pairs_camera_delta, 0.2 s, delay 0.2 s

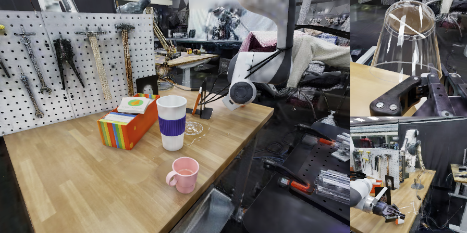R 349 -118 831, 42 -13 90, 90 17 -40, 10. Camera 346, -2 -89 -46

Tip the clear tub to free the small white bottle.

position x=+4 y=-22 z=-10 rotation rx=-15.9 ry=-3.1 rz=+8.4 grip=-10
